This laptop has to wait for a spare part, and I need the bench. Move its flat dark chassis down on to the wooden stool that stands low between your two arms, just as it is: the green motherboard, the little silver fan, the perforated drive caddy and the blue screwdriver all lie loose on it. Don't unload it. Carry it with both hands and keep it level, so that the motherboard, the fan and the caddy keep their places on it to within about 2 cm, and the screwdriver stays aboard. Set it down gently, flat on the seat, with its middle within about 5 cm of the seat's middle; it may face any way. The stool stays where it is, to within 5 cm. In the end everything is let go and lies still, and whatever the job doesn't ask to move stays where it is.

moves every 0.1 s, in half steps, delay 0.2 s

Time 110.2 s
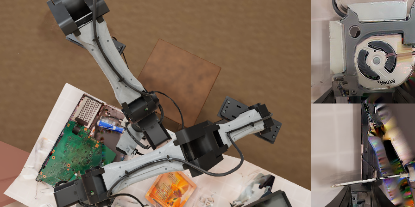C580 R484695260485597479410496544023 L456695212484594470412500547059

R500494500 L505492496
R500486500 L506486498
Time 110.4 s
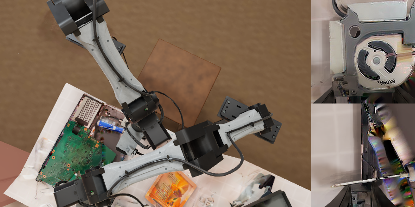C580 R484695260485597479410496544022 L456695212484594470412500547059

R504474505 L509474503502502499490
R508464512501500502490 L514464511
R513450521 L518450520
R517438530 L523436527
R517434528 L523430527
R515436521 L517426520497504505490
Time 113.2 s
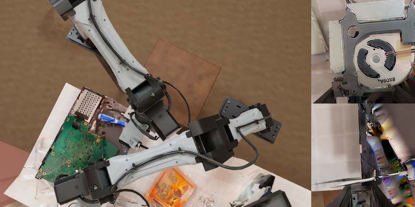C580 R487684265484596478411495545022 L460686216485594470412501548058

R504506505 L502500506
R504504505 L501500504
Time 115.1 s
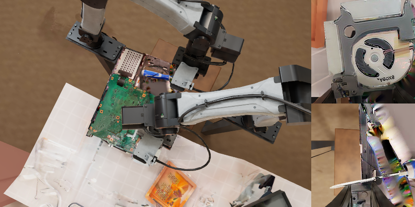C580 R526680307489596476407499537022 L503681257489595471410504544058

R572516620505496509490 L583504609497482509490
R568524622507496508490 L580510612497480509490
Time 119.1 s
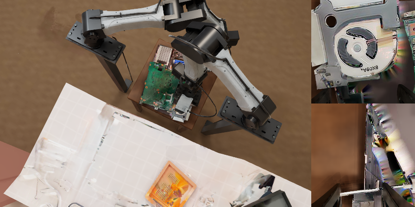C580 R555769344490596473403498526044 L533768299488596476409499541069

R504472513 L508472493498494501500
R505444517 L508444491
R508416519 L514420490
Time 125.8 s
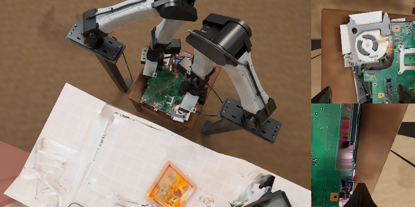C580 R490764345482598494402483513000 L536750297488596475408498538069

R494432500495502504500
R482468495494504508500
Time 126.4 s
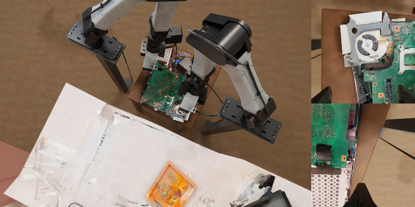C580 R493751347486599494402487512000 L536750297488596475408498538069

R483506491496500507500
R483506493495500506500
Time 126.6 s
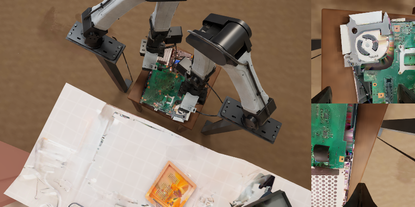C580 R492750347485599494402486513000 L536750297488596475408498538069

R492504494
R497502497
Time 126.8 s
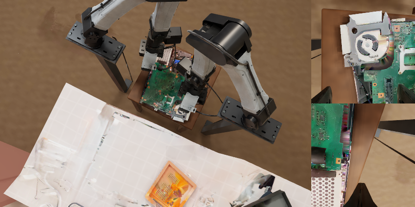C580 R491751347483598493402484513000 L536750297488596475408498538069

hold
hold
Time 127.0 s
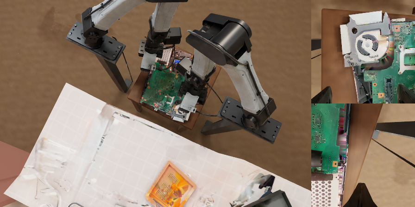C580 R490751346482598492402484513000 L536750297488596475408498538069

hold
hold
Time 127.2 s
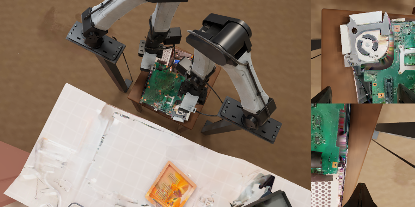C580 R490751346482598492402483513000 L536750297488596475408498538069

R501500502500500500540
R500500500500500500540
R500500500500500500540
R500500500502500499520
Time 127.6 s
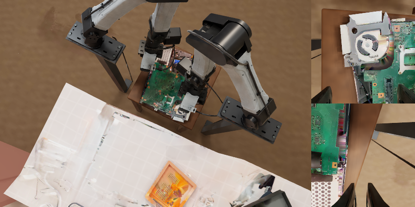C580 R490751346482598492402483513039 L536750297488596475408498538069

R500500500502500499513
hold
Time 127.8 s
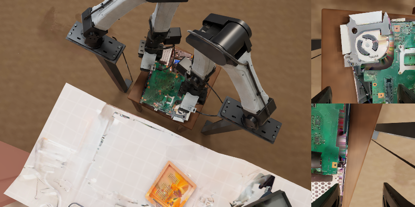C580 R490751346482598492402483513056 L536750297488596475408498538069

hold
R504500501
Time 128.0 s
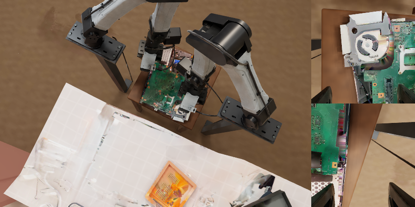C580 R490751346482598492402483513059 L536750297488596475408498538069

R504500501
R503500503
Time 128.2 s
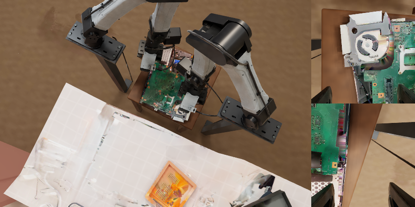C580 R490751346482598492402483513059 L536750297488596475408498538069

hold
hold
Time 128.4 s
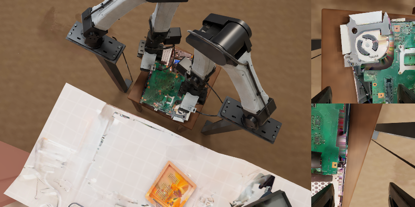C580 R490751346482598492402483513059 L536750297488596475408498538069

R503500503
R503500503
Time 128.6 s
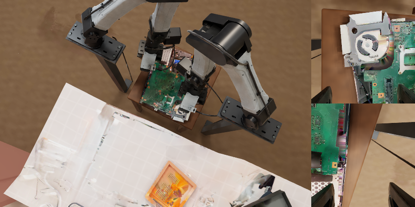C580 R490751346482598492402483513059 L536750297488596475408498538069

R503500503
hold
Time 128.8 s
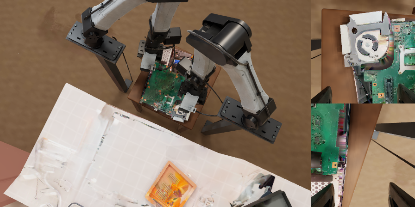C580 R490751346482598492402484513059 L536750297488596475408498538069

hold
hold
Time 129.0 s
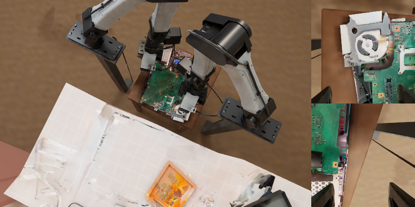C580 R490751346483598492402484513059 L536750297488596475408498538069

hold
hold
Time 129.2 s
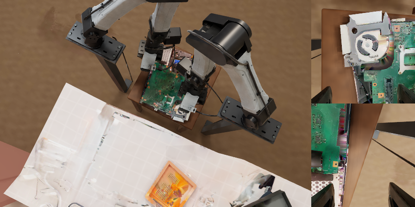C580 R490751346483598492402484513059 L536750297488596475408498538069

done
